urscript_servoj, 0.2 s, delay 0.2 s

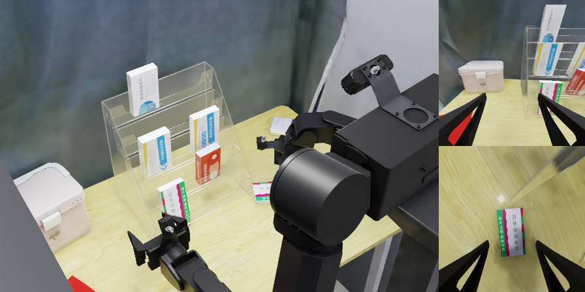R joints -19 21 26 -81 -24 33 68, 426 -152 84, 23 25 -94, 80 -60 4, 83. L joints -10 -18 -6 92 18 3 10, 420 274 177, 100 -4 0, -4 -100 2, 89. Camera -417 740 1270, 58 -47 -67, -63 -78 0
servoj([-0.3236, 0.3696, 0.4492, -1.4100, -0.4117, 0.5744, 1.1954]) # right
rq_move(44) # right
servoj([-0.1695, -0.3060, -0.1005, 1.6090, 0.3091, 0.0574, 0.1678]) # left
rq_move(28) # left

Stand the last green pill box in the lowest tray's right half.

servoj([-0.3513, 0.3613, 0.4365, -1.3449, -0.4369, 0.6898, 1.1885]) # right
rq_move(41) # right
rq_move(24) # left
